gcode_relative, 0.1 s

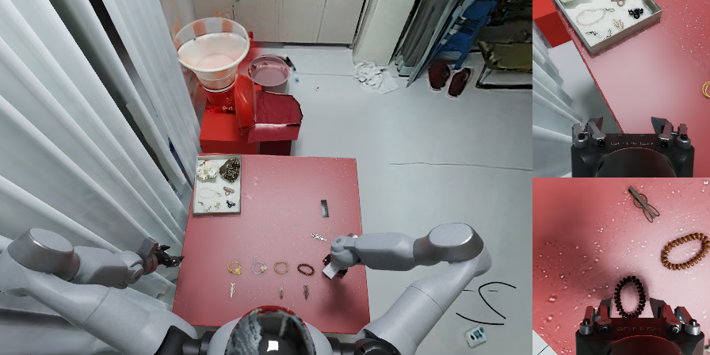R 306 -239 15, -1 0 -100, 67 74 0, 52. L 329 382 111, 40 -22 -89, -48 -88 0, 71. Camera 33 3 1357, 46 3 -89, 5 -100 -1

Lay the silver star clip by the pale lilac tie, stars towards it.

T1 G91 G1 X2.7 Y0.5 Z10.4 A0.0 B-0.3 C-0.4 S51.2
T2 G91 G1 X0.0 Y0.0 Z0.0 A0.0 B0.0 C0.0 S71.0
